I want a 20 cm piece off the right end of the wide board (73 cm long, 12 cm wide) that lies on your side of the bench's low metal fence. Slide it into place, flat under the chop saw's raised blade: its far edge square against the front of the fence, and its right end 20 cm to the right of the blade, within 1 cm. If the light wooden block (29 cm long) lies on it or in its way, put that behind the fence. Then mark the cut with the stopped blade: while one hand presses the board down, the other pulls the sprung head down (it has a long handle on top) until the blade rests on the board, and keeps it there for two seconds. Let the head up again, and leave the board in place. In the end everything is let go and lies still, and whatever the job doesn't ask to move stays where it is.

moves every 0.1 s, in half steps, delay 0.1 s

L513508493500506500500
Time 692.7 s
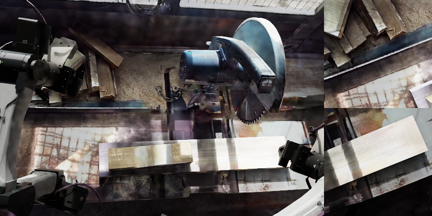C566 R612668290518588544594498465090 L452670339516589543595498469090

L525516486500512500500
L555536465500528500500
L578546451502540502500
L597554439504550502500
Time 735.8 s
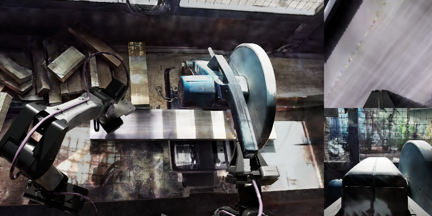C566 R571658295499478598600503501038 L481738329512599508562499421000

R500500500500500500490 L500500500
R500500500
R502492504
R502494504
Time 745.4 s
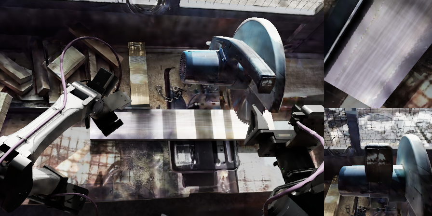C566 R570619305498518598600502501089 L479716327521597514561499421088

hold
hold
hold
hold
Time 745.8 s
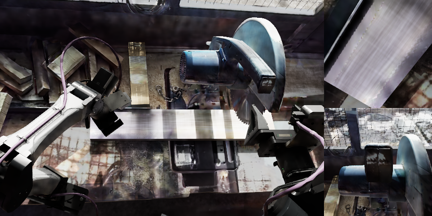C566 R570620305498518598600502501089 L479716327521597514561499421088

hold
hold
hold
hold
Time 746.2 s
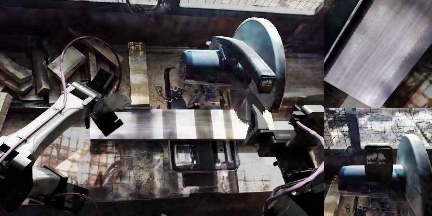C566 R570620305498518598600502501089 L479716327521597514561499421088

done
